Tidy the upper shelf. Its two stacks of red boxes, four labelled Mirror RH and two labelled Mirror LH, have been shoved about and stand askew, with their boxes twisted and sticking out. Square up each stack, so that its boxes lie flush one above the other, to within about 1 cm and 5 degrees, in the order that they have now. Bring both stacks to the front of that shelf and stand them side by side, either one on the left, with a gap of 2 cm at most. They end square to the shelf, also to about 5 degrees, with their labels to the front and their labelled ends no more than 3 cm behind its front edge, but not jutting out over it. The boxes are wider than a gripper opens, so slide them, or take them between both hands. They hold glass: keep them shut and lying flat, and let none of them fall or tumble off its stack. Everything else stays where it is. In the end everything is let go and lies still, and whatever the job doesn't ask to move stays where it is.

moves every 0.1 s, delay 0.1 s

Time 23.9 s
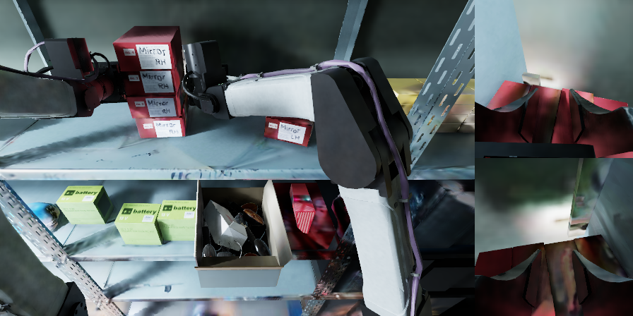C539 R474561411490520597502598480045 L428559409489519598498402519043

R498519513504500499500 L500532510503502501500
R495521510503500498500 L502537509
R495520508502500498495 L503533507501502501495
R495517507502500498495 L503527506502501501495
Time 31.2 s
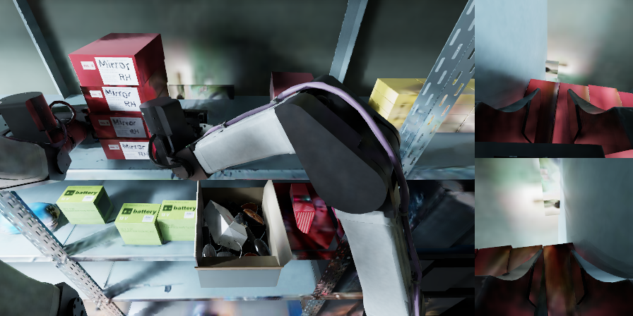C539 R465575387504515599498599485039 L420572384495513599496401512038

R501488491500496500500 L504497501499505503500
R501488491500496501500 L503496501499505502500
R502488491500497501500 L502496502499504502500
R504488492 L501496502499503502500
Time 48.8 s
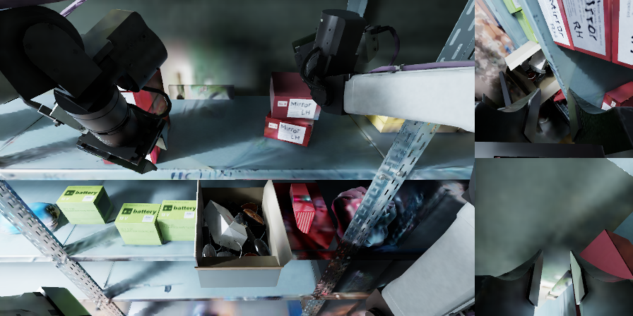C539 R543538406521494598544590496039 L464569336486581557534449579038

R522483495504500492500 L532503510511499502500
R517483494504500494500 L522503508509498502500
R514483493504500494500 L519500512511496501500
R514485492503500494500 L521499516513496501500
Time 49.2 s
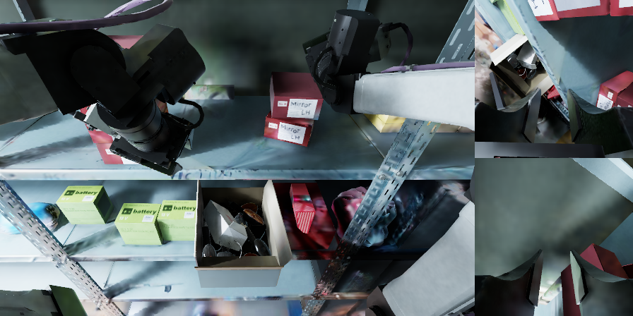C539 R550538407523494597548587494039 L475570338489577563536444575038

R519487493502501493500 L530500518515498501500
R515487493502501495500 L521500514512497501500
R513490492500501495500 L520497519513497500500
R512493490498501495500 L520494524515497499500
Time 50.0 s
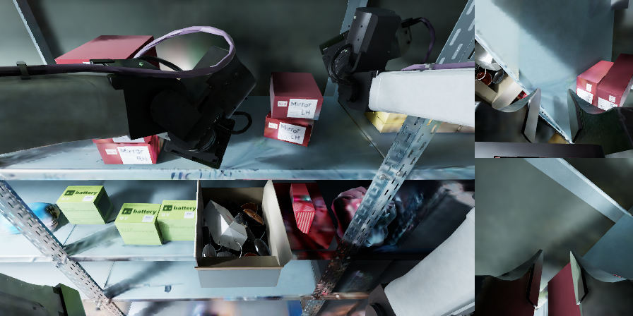C539 R560539406528496596553584488039 L493572351494561579532427560038

R511508488491502499500 L520493536515500498500
R509504488493502499500 L514496527512499500500
R508505488493502501500 L510495530512499499500
R508506488492503503500 L510492536512499497500
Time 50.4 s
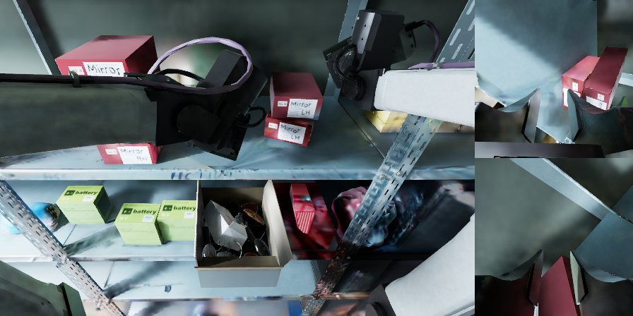C539 R563543404530504595554582480039 L501571359499553585530419550038

R510508488491505505500 L511492543512499496500
R509503489494504505500 L509496532509500497500
R509501490495505506500 L513494531508502496500
R510501490496506508500 L515489534509503494500
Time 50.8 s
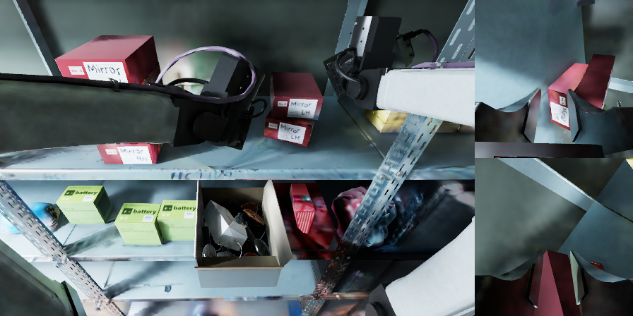C539 R565550403531516594551581470039 L504571370500544590527414543038

R511503490495507509500 L516491541509504492500
R510498492497506508500 L514490533507503493500
R509500493499506509500 L516482534509504492500
R509503495501506511500 L518477537511505490500
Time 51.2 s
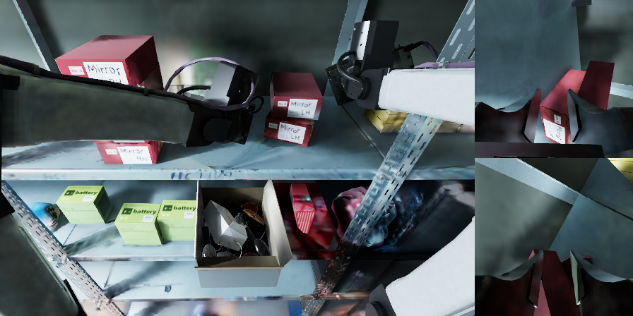C539 R567556401533525591543582462039 L506574381503540591524411539038

R509508496501506513500 L518479544511505489500
R507508497501505511500 L514484534509504491500
R504516498502503513500 L515485533509505491500
R502522500504502515500 L518482535510506490500
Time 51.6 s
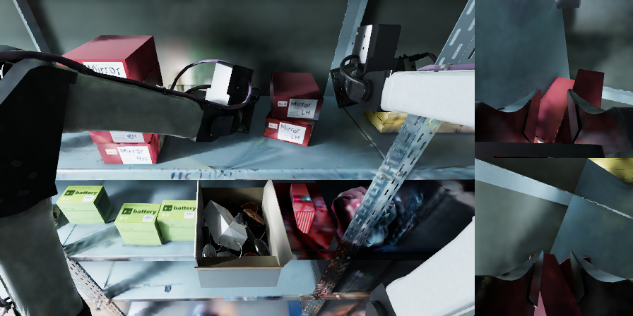C539 R569559401535528590533586461039 L509574393508534594518407532038

R501522501506502515500 L518481537510506490500
R499515505511501516500 L517484536510505491500
R497506509515500516500 L516485530509505491500
R497504510515500515500 L517484526509505492500
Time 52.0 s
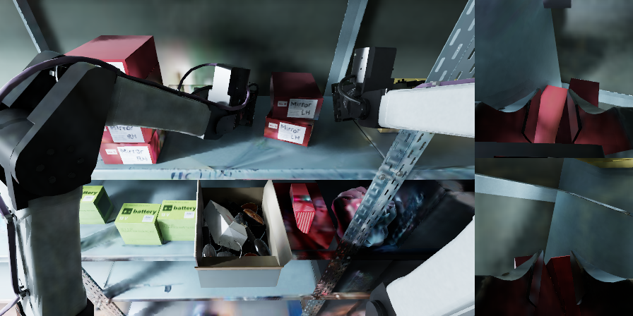C539 R570568399534532588521589460039 L511574402513528595513404526038

R497499509512500511500 L513484518508504494500
R497495508513500510500 L512484515507504494500
R497494508514499509500 L511485514507503495500
R497498507513499508500 L511486515506503495500
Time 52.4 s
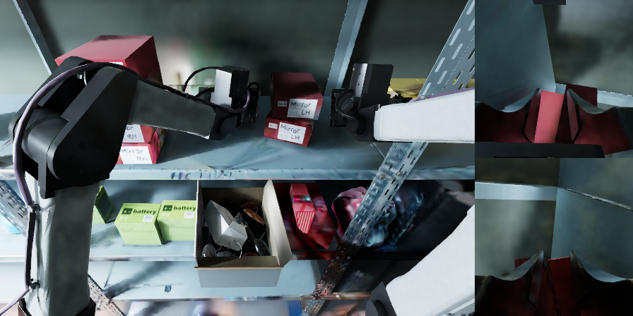C539 R570571400531527591509595469039 L515573409518521596508402520038

R497500507511499508500 L509489514505502496500
R497496506510499506500 L508490511504502496500
R498493505510500506500 L508490511505502496500
R498495505511500506500 L508489511505502496500
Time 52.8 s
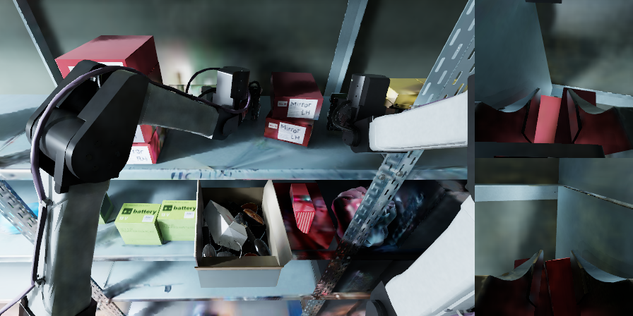C539 R569573401530522593503597476039 L516573412520518596506402517038

R498498505510500507500 L508490512505502496500
R498499504508499505500 L507490509504502497500
R498495503507499503500 L506489506503501497500
R498492503506499502500 L505489504503501497500
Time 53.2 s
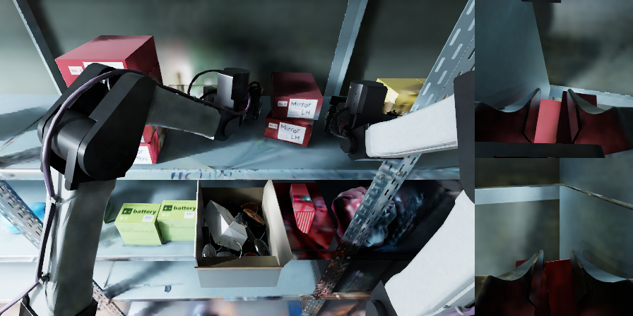C539 R569574402529519594498598481039 L517574414521516597505401515038

R498494503504499502500 L505489504503501497500
R498496502503499501500 L505490504503501498500
R499498502 L504491504502501498500
L504493503
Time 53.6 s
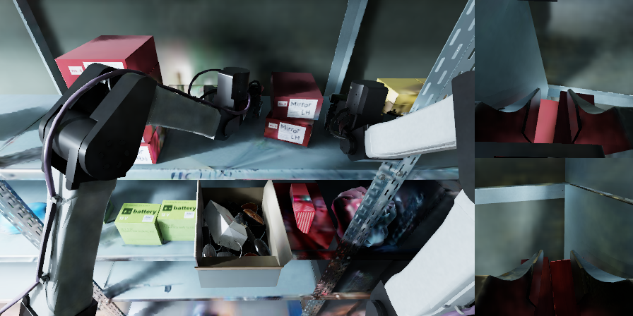C539 R569573402529515595497599485039 L518572415521514597504401514038

L502496502
hold
hold
hold
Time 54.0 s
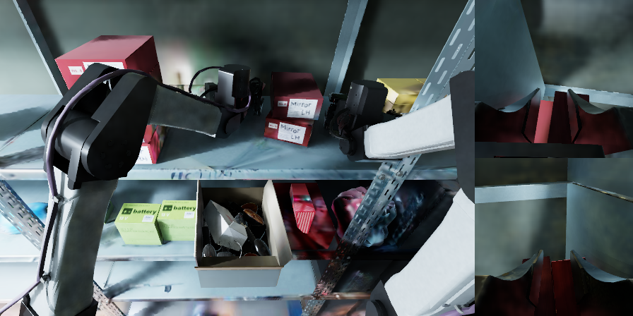C539 R568572403528514595497599486039 L519571415522513597503401512038

hold
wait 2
R492501506500496500500 L506500498
R485501511500492500500 L513501496500499500500
R479499512500493500500 L519502495
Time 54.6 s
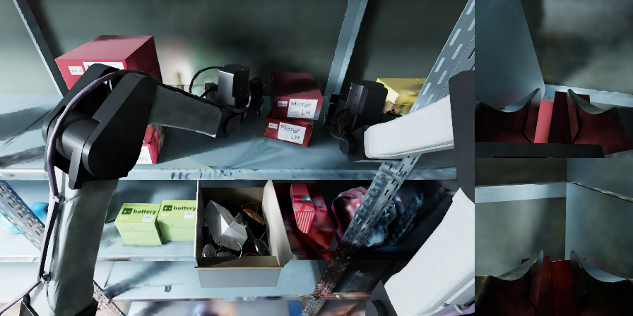C539 R568574403527515595497599485039 L519571415522512597503401512038

R476491511502495500500 L521503494
R471484509503493500500 L531504486499502500500
R465485508503491500500 L537503480499505500500
R463486506503489500500 L540504476498509500500
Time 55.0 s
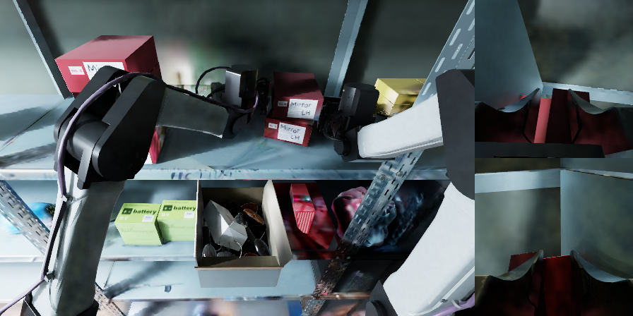C539 R564576405523517596497599484039 L524570415523511597502401511038

R456486505503486500500 L544505473498511500500
R454486501503484501500 L535505472498510500500
R450486498503483501500 L533504468498510500500
R445485493502481501500 L525504462498507500500
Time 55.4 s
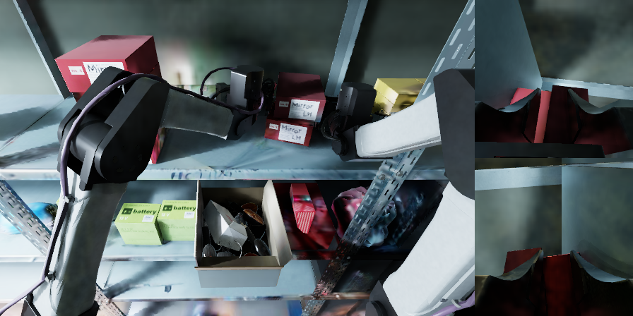C539 R563575405523516596497599484039 L526570414525511596501401511038

R440485488502479501500 L518503457498505500500
R434484482502476501500 L509501450497503500500
R432484475502475501500 L504493447498502499500
R432484471502474501500 L501489446499501499500
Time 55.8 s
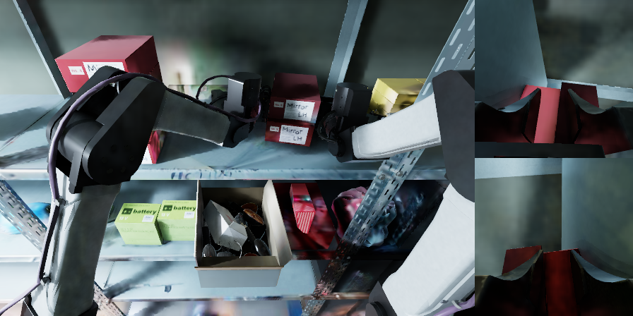C539 R559575405520516597497599484039 L523573410521513597502401512038

R432484469502474501500 L500487447501501498500
R433485469502474501500 L499485448502500497500
R433485468502474501500 L498485449502500496500
R434486468502474501500 L497484450502500496500
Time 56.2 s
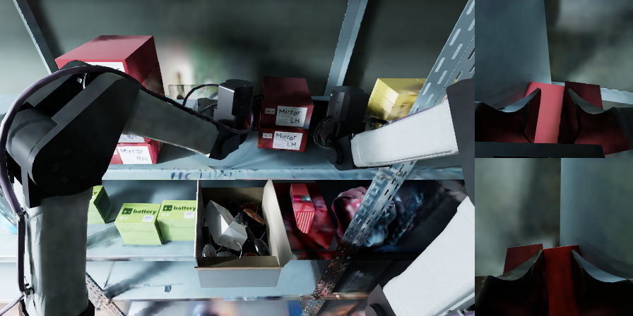C539 R549575398510516598499599484039 L513574400510515598502401515038

R434486466502474501500 L496484451502500496500
R438487469502475501500 L500483455503501496500
R443488471502477501500 L504483460503502496500
R453488478502480500500 L510483469503504496500
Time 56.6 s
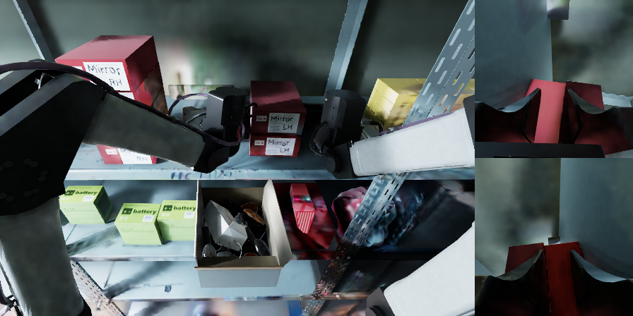C539 R541574392501516599500599484039 L505574391501516599501401516038

R460488482502483500500 L513483475503505496500
R468489487502485494500 L514485483504508503500
R474491490503487487500 L512487487504510510500
R474491487503487487500 L513486484504510509500
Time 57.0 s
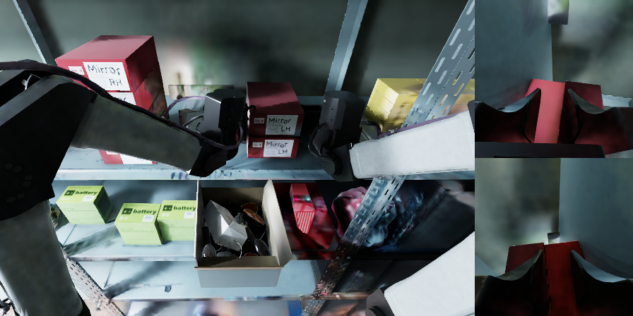C539 R540574391499516599501599484039 L504574390499516599502401516038

R474491483502487489500 L513487480503510507500
R473492479501487492500 L514488475503509504500
R474492475501488494500 L514488470502509503500
R474492478501488495500 L515488473502509502500
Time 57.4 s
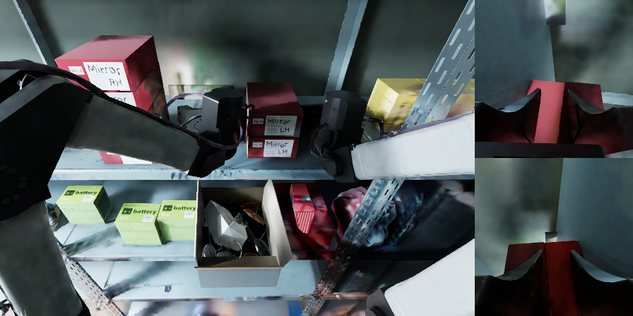C539 R540574389499515599508599485039 L503574389499515599507401515038

R474492482501488496500 L516489476502508502500
R473493487501489500500 L517490480502507498500
R472493487500490504500 L518492480501507494500
R471494489500490507500 L518492482501506491500
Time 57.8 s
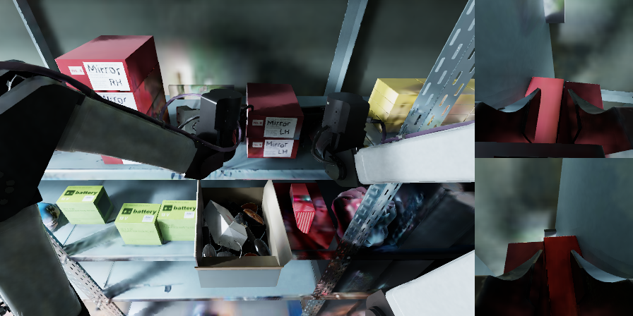C539 R540574388499515599509598485039 L503573387500514599508401514038

R471494492500490509500 L519493485501506490500
R471493492501490507500 L518493485501506492500
R471493492501489505500 L518493485501506494500
R480494494501493503500 L509495488501503496500
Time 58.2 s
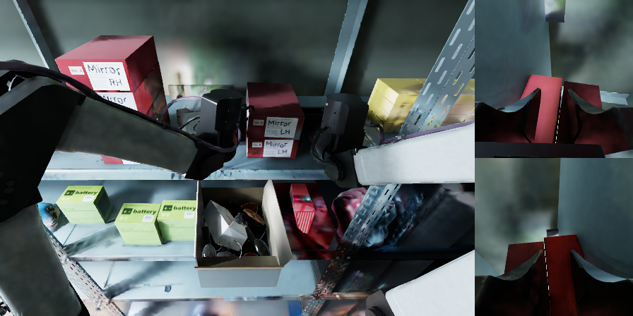C539 R539574387499516599502599484039 L503573387500514599502401514038

R487494496501495501500 L502496491501500497500
R491495497501497501500 L497497492501499498500
R494495498501498501500 L494497493501498499500
R497495498501499501500 L490499493501497500500
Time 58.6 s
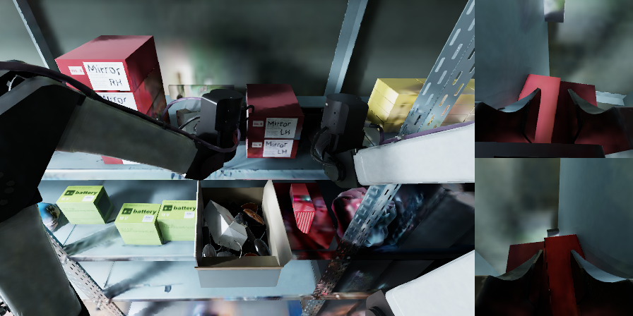C539 R539574387499516599502599484039 L503572387500514599499401514038

R499495498 L488499494501496500500
R502495499501500500500 L487499493501496500500
R503495499501501500500 L486501493500496501500
R505495499 L483501494500495501500
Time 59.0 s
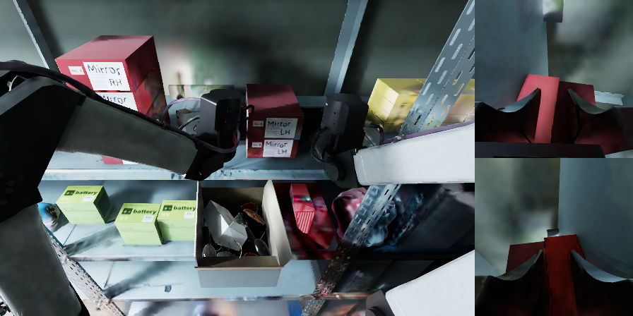C539 R539574387499516599501599484039 L503572387500513599499401513038

R504495499 L483501494500495501500
R502495498 L484500493500497501500
R498495497501498500500 L487499491500499501500
R497495497 L488498491
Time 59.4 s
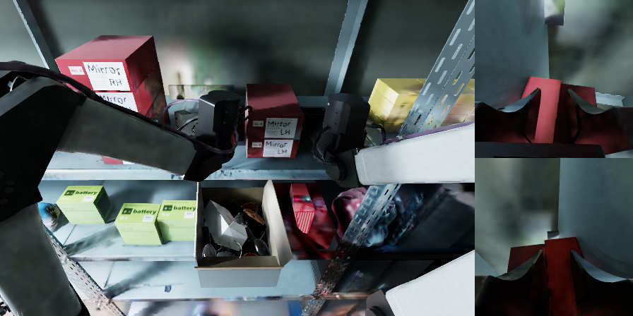C539 R540574388500516599501599484039 L502573387499514599499401513038

R498495497 L490495491
R499495497 L491493491
R500495497 L492493491
R500494498 L492493491
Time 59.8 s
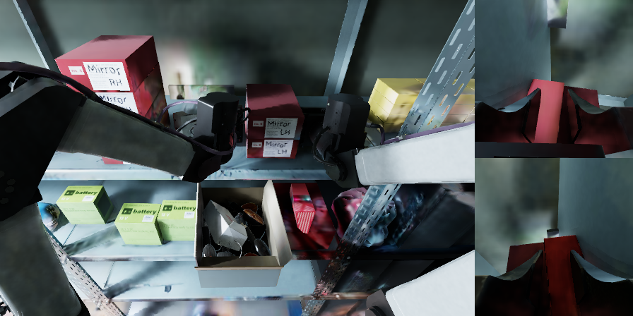C539 R540574387498516599501599484039 L501574387499514599499401514038

R500494498 L493493493
R500494498 L496495496
R500494498 L498500498
R500494498 L499503499
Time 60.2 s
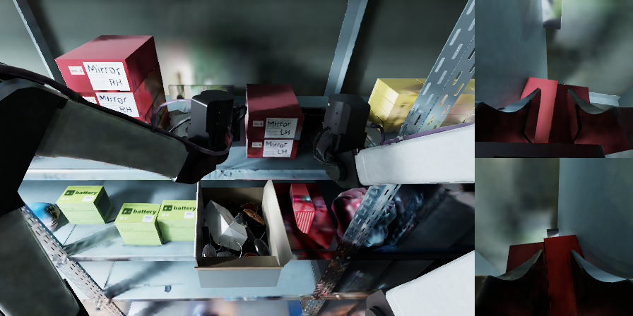C539 R540574387498516599501599484039 L499571385499513599498401513038

R500497499 L499503499
L500502500
hold
hold
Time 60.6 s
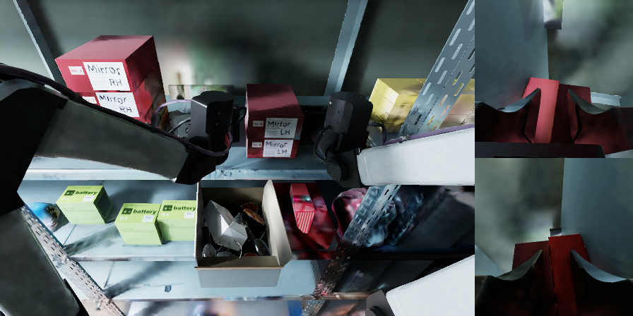C539 R540572387498514599501599486039 L499572385499513599499401513038

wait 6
R501501500500499493500 L507500501499501507500
R503501500500499486500 L513498501499502514500
R495500499500496488500 L520496500500505512500
R488497498501494492500 L525494498501506507500
R482494497502492496500 L529498495500508503500
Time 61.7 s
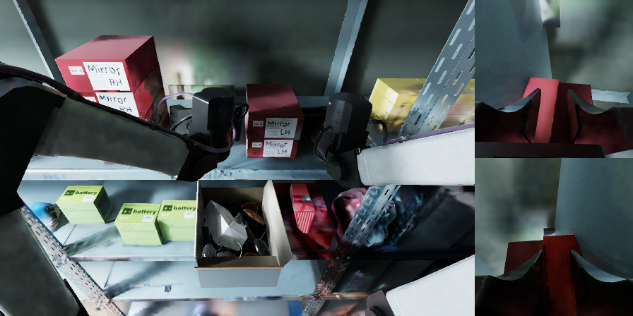C539 R540574387498516599510598484039 L501571385499512599508401512038

R478492496502491498500 L530501494499509501500
R479495499502491499500 L524504499499508501500
R479498502502491499500 L523507503499507501500
R479498505502491499500 L523507506500507501500
R478497509502491499500 L523506509500507500500
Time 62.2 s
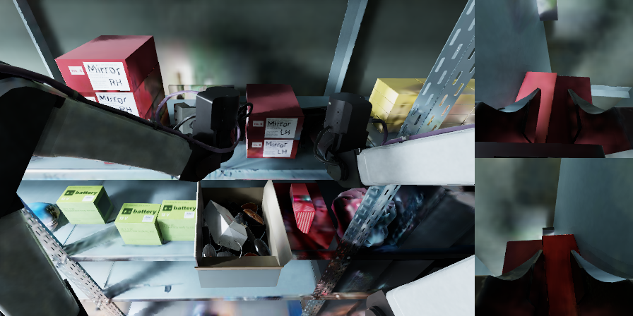C539 R540574387498516599511598484039 L503570384501512599509401512038

R478497508502491499500 L522506508499507501500
R477497506502490499500 L522507505499508501500
R477498503502491503500 L524507502499508497500
R476498503501491507500 L525508502498507493500
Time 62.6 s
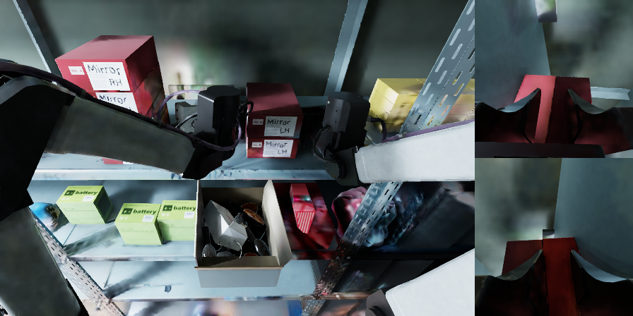C539 R540574388498516599511598484039 L503570386500511599508401511038

R475499501501492509500 L525509500498507491500
R475499499501492511500 L526509498498507489500
R475499499501492509500 L525508498498507492500
R476499499501492507500 L525508497499507494500
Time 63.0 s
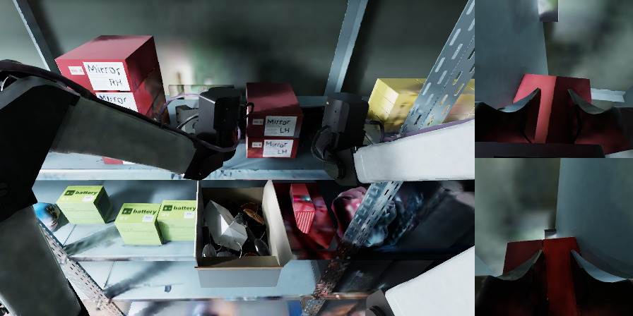C539 R539574388498516599506599484039 L503570387500512599503401512038

R485496500502495504500 L516506500499504497500
R492495502502498503500 L508505503499501498500
R496494503502499503500 L504504504499500499500
R500494503502501502500 L499504505499498499500
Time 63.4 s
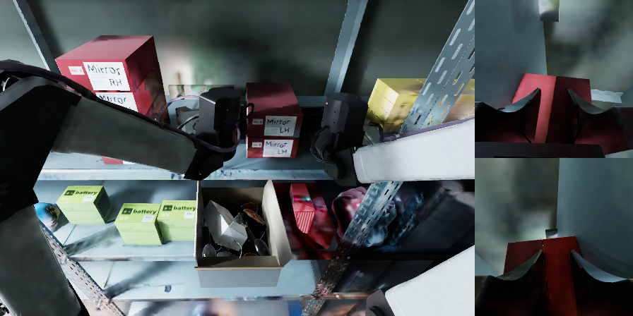C539 R539574388498516599503599484039 L503570387500512599500401512038

R503494504502501502500 L496505506498498499500
R505494504502502502500 L495505506498498499500
R507494504502503502500 L494505505498497499500
R508495504502503502500 L492505506499497499500
R510495504502504502500 L490505506499496499500
R508495504502503502500 L491505505499497499500
R503494503502501502500 L493504503
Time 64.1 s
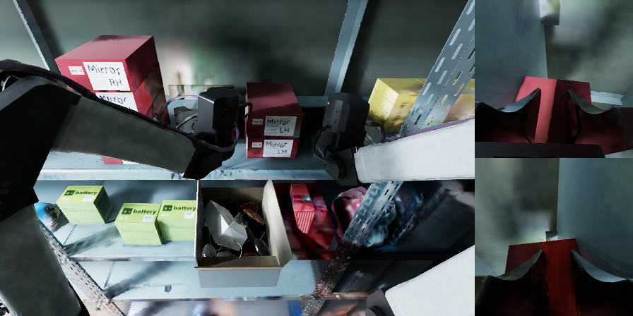C539 R541574389499516599503599484039 L502571387499512599500401512038

R500494502502499502500 L495504501499500499500
R500494502 L496504500
R500494502 L496504500
R500494502 L497502500
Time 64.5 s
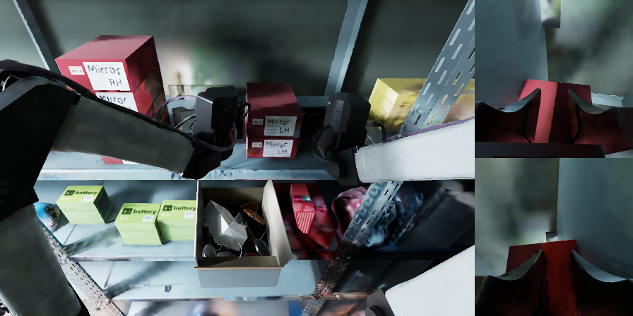C539 R541574389499516599503599484039 L501571388498513599501401513038

R500494502 L497501500
R500494502 L497501500
R501495502 L498500500
R500495502
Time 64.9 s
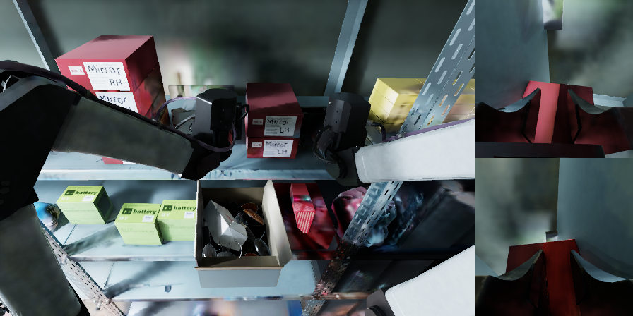C539 R541574389499516599503599484039 L500572388498513599501401513038

R500494502 L501498500
R500495502 L501498500
R500495502
R500495502
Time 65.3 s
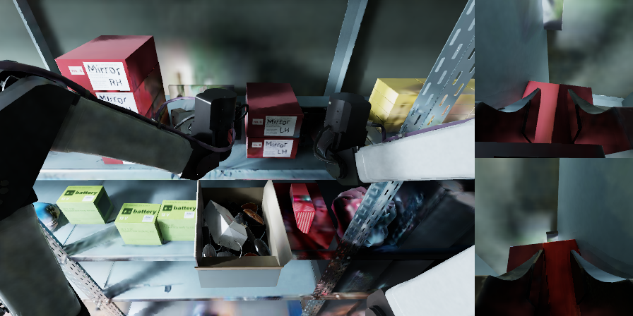C539 R541574389499516599502599484039 L500572388498513599500401513038

R500496502
R500496502
R500497501
R500498501
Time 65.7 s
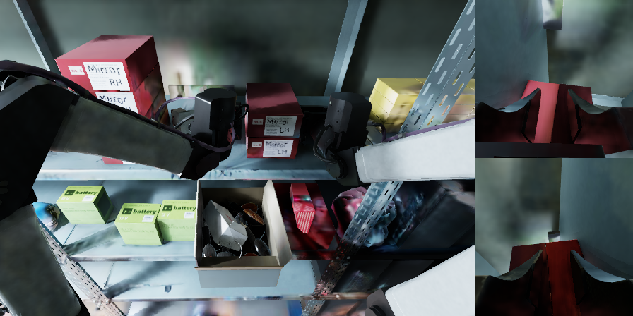C539 R541574389499515599501599485039 L500572388498513599500401513038

hold
hold
hold
hold
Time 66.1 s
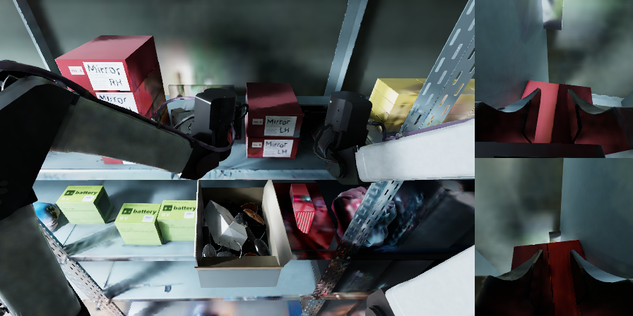C539 R541573389499514599501599486039 L500572388498513599500401513038

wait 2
L496499497501496500500
L492498494502492500500
L486496484503486500500
L480493476504480499500
L479490465505478499500
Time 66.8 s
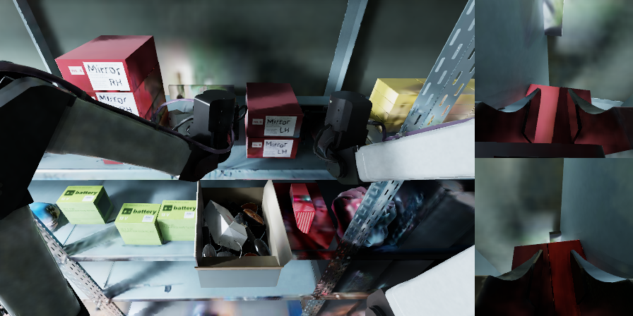C539 R541573389499514599501599486039 L497572386492513599500401513038

L478487460505478499500
L476489459503479500500
R498501501 L475492458499484502500
R496501502 L476499456494488505500
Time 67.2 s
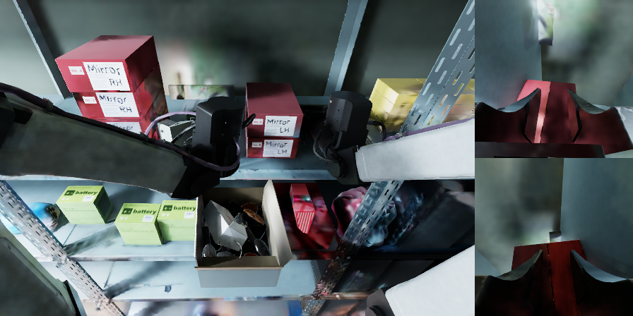C539 R541573389499514599501599486039 L494568376479508597496400508038

R495500502 L478506457491492507500
R493501501 L479512460486499509500
R490502500499499500500 L478518463482506511500
R484503498499498500500 L476522466478511512500
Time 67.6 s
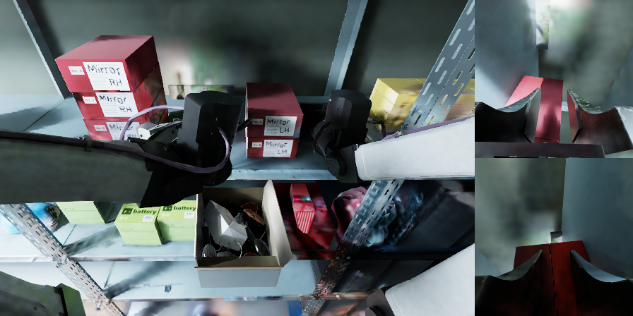C539 R540572390498514599501599486039 L487561362474512596494401511038

R482503498499498500500 L480523468476515512500
R480503497 L482528470474517512500
R475504496 L481529472473517512500
R469504494498499501500 L483524471472517510500
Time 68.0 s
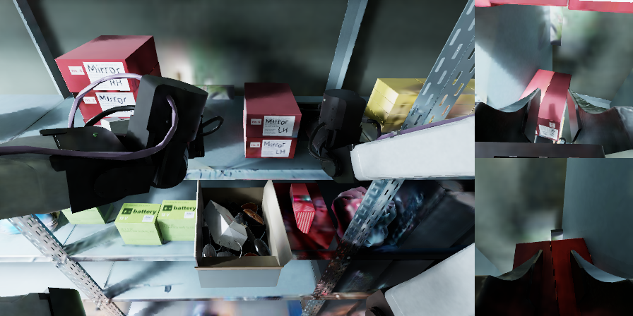C539 R538572389499513599501599487039 L481560354485525596499403525038

R466504494 L485518470472517508500
R461505493498501501500 L486514470471516506500
R460506492498502501500 L485516469470515505500
R459507492497502501500 L484518468469514504500
